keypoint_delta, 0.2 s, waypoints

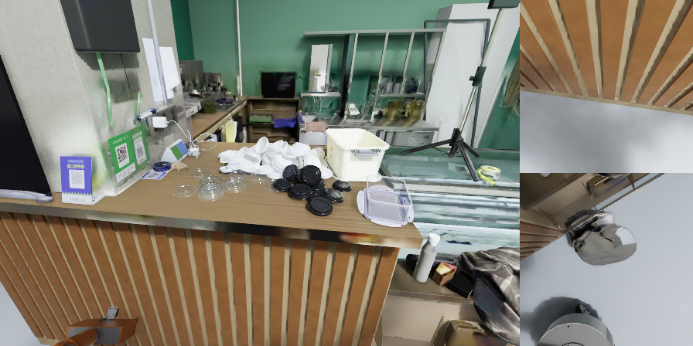R 654 270 368, 19 95 24, 79 0 -61, 84. L -472 799 544, -1 67 74, 100 2 0, 84. Base. Head 0 25. Camera 468, 0 42 91, 100 1 0

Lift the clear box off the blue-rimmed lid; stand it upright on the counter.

R500500500500500500500500500 L500500500495500500504500500 B510500509
